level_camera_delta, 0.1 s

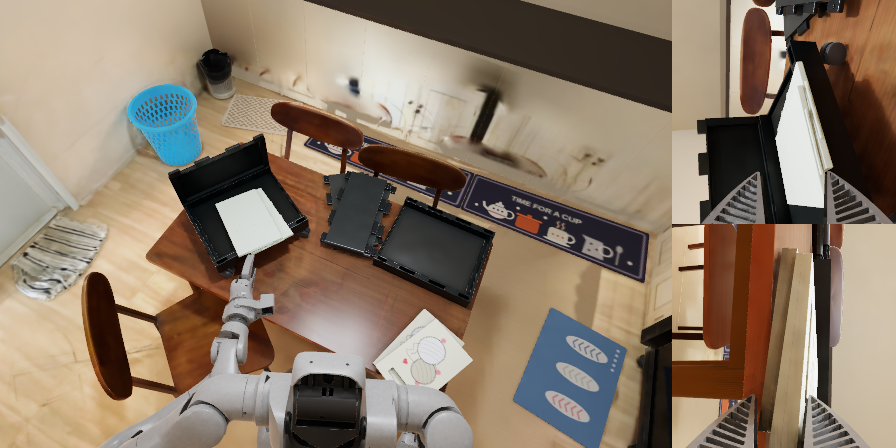R 270 1396 239, 26 19 95, 5 -98 18, 36. L -246 1201 611, 0 37 93, 0 93 -37, 46. Camera 1416, 2 84 54, 100 -2 0

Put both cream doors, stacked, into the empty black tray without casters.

R501483501500500500464 L500500500500500500501
